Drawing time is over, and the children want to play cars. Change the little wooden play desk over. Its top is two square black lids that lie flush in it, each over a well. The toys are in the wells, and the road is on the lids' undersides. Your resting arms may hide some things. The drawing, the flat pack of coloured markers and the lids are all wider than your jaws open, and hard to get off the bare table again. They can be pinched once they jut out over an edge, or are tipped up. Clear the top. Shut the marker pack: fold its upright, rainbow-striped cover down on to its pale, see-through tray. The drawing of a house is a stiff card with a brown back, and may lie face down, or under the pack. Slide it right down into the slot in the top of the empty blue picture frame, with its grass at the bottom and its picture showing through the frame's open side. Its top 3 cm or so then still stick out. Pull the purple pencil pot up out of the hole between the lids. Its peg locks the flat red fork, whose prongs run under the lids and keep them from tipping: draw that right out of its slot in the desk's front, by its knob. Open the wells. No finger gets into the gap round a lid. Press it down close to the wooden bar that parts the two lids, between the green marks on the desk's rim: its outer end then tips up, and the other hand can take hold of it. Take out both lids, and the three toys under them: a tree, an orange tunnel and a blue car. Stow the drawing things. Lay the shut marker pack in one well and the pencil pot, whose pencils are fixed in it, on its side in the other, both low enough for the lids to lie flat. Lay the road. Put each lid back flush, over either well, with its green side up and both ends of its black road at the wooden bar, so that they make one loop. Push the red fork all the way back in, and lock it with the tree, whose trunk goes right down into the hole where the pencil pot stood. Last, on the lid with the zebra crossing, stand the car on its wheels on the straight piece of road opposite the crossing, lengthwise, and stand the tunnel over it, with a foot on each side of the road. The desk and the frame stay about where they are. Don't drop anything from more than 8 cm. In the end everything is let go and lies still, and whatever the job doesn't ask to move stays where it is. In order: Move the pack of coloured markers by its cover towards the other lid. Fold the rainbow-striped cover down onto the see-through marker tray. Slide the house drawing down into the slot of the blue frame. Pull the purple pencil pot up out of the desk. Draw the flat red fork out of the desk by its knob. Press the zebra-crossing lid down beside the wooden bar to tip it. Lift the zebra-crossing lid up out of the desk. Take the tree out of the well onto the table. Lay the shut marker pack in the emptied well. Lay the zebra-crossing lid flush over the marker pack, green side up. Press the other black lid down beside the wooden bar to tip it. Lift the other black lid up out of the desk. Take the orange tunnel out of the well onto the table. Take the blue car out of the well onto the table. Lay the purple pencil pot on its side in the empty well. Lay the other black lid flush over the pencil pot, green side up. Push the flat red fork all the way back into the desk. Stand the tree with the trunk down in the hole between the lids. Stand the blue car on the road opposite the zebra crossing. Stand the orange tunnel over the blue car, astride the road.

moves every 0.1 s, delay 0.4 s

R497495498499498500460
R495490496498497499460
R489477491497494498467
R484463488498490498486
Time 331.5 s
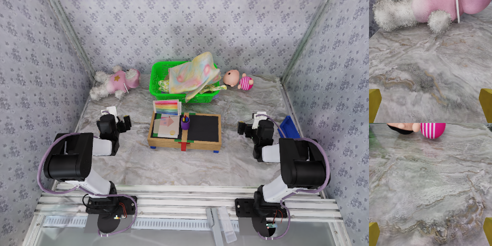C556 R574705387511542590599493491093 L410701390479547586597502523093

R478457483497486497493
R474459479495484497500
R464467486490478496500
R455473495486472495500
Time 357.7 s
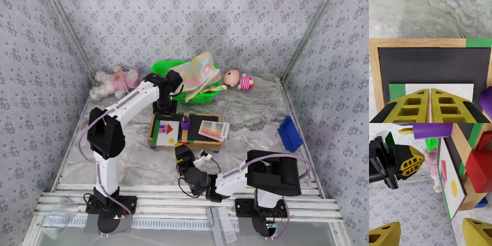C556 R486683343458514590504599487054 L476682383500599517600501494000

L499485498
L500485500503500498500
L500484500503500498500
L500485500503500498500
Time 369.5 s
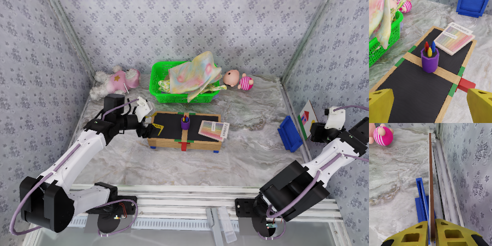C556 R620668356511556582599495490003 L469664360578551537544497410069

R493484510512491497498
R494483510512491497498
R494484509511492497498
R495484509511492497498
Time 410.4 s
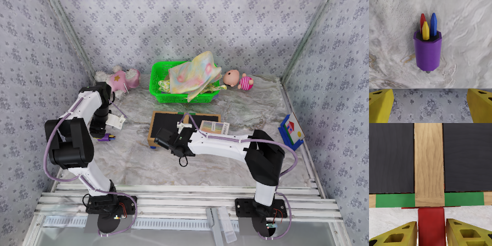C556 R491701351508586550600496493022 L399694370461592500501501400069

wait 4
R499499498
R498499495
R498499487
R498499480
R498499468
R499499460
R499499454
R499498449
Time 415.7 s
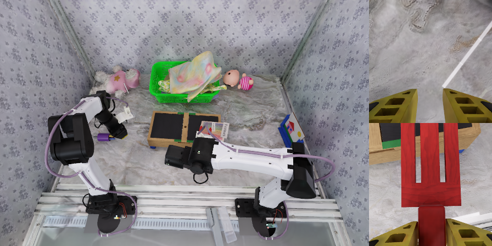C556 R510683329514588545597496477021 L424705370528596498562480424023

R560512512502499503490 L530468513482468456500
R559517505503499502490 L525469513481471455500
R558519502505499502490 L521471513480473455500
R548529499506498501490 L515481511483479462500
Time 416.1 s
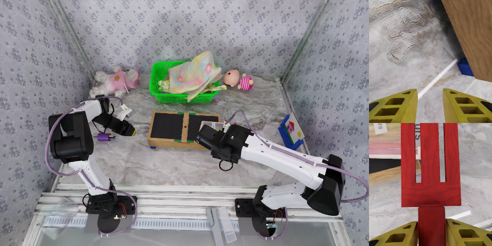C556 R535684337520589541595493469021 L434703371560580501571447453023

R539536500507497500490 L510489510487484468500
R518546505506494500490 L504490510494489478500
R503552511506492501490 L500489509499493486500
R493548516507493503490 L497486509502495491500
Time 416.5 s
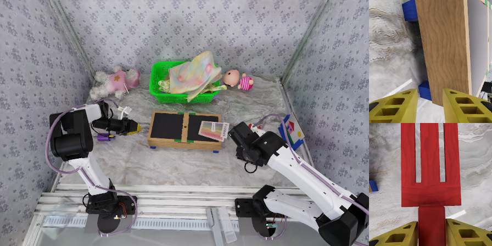C556 R559689335523589539591493460021 L441700373584554507554417487023

R490542520509494504490 L496487508503496493500
R489528522511496505490 L496489507502497494500
R489521522511497505490 L496489506502497495500
R490514520510498504490 L497491505502498496500
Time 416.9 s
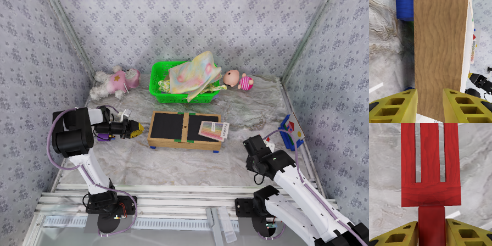C556 R568705330526589537591490461021 L443701373591540510540408501023

R491511518508498504490 L498494504502499498500
R493506515508498503490 L499495503
R493503514507498503490 L499497502
R494502512507498503490 L499498502
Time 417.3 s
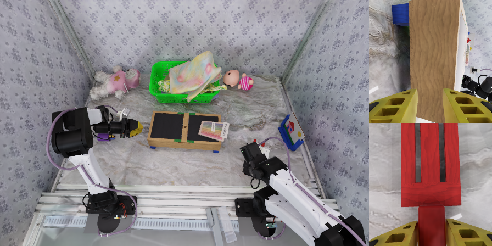C556 R568715331525589539592491462021 L443699374592536513536407501023

R494502511506498503490 L499498502
R495502510506498503490 L499498502
R495502510505498502490 L499498502
R495501509505498502490
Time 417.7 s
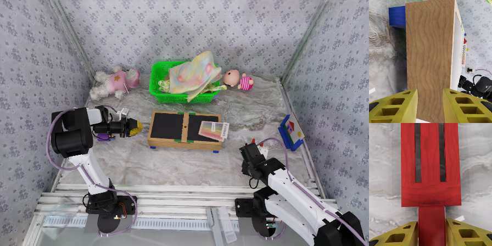C556 R567717333524588540592492462021 L443698375593534513534406501023

R495499509505499502490
R496498507504499502490
R498498505
R499499502
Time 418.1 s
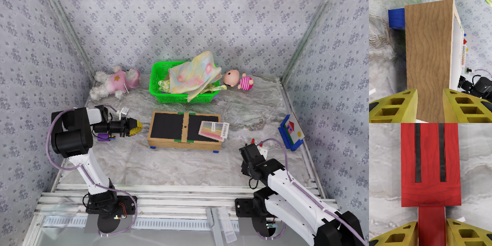C556 R567718333523588542593493463021 L442698375593534514534406500023

hold
hold
hold
R501500499499501500524
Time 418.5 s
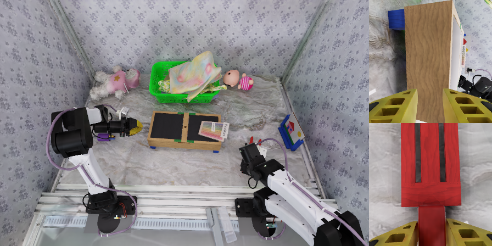C556 R566718335522587545593496464021 L442698375593534514534406500023

R500500499499500500524
R500500499499500500521
hold
hold
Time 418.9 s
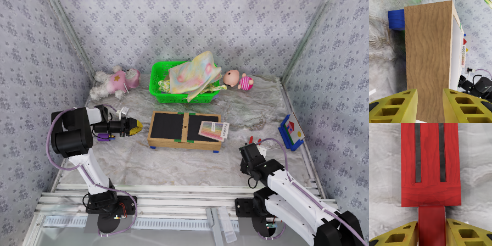C556 R566718335521587545593496464023 L442698375593534514534406500023

hold
R500496499
R500493498
R499483495
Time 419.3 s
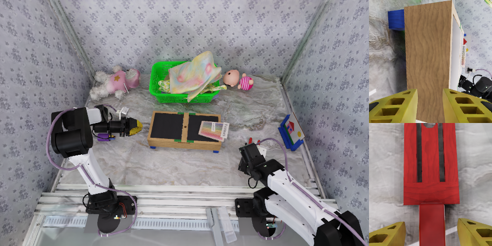C556 R566718335521587545593496464045 L442698375593534514534406500023

R498473492
R497458491
R498451488
R494447494497503499500
R490446501496504498500
R480446514495504498500
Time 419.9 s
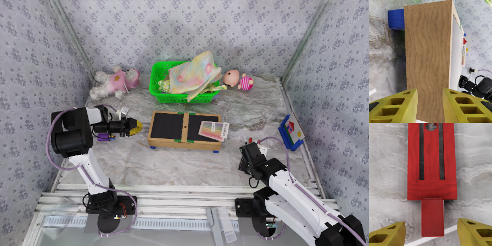C556 R565713335520587546594497466045 L442698375593534514534406500023

R473450522494504497500
R466455529495503497500
R461458532496503498500
R457465532496503499500
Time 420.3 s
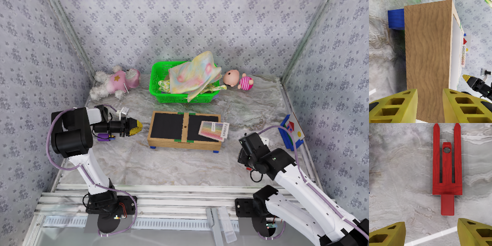C556 R559694337515587547595501468045 L442698375593534514534406500023

R453469532496504499500
R448478531496503499500
R445486529495503498500
R443495526495503498500
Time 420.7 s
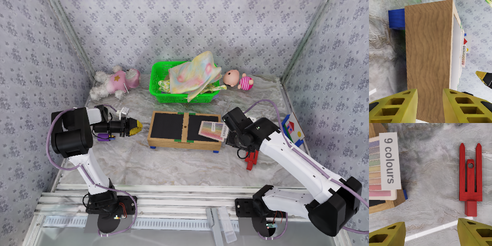C556 R545680349515589542595499469045 L442698375593534514535406500023

R441501524494504498500
R440511519494504498500
R440518516493503498500
R441528509493503497500
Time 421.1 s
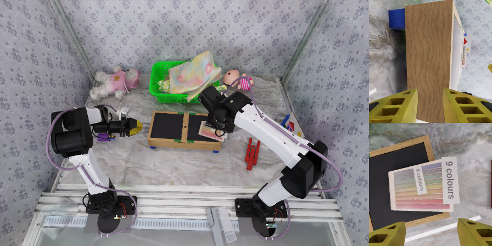C556 R525672363513590541595500470045 L442698375593534514535406500023

R441534505493503497500
R455533499493503496500
R468529495494503496500
R488519492495504496500
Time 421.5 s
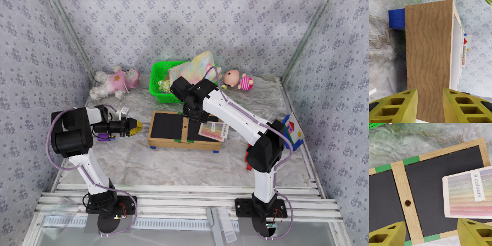C556 R502675374511592538595501470045 L442698375593534514535406500023

R500510492496504496500
R505506492496503496500
R504506493497503496500
R504508493497502496500
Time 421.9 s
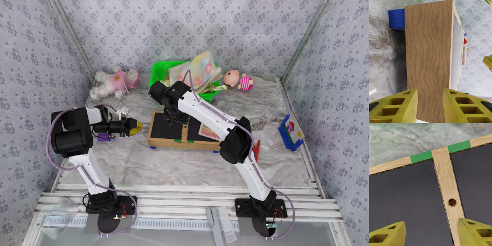C556 R485684377511593535596500471045 L442698375593534514535406500023

R504509494497502496500
R503508494497502496500
R502507496498501497500
R501503497
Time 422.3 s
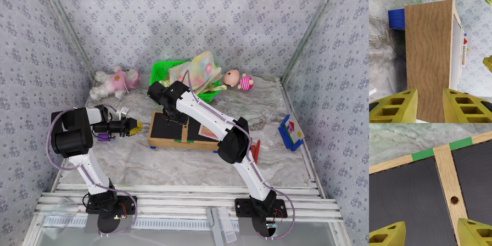C556 R485683377511593535595500469045 L442698375593534514535406500023

hold
R501498500
R501498501
R501498501
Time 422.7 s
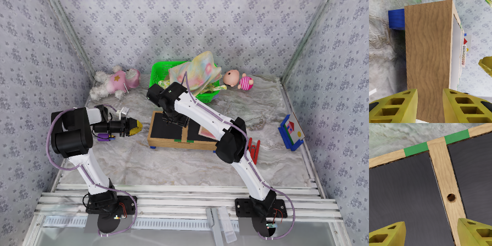C556 R485686375515594532595496468045 L442698375593534514535406500023

R501498501
R500498501
R500498501
R500498501
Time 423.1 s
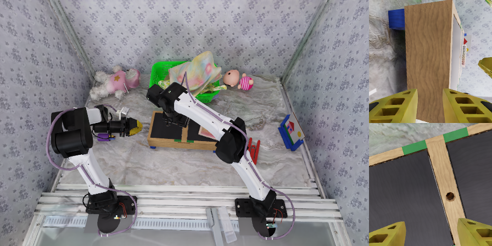C556 R486686375515594531594495468045 L442698375593534514535406500023

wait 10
R500501501501500500460
R500503501501500500460
R500508501501500500477
R500513501
R500514502
R498510503503500503500
R496504504504500505500
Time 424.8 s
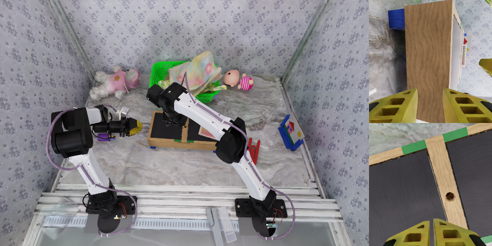C556 R486687375516594531594494468000 L442698375593534514535406500023

R495502504504500505500
R495497505504500505500
R496499504504500504500
R497499503503500504500
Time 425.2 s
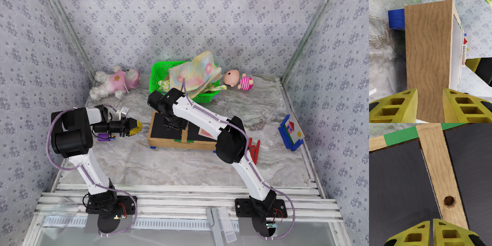C556 R487695374519594528594490468000 L442698375593534514535406500023

R498499502503500503500
R498501502502500503500
R498504502502500503500
R499504501502500502500
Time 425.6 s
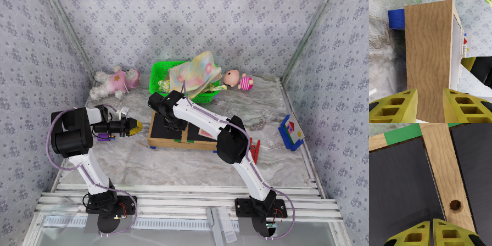C556 R486697375518594530594492468000 L442698375593534514535406500023

R498503501502500503500
R498503501
R498503501
R498503501
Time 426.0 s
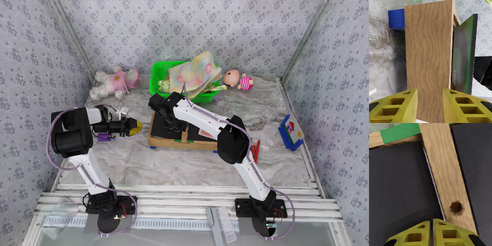C556 R486699375518594530594493468000 L442698375593534514535406500023

R498503501
R498503501
R498503501
R498502501
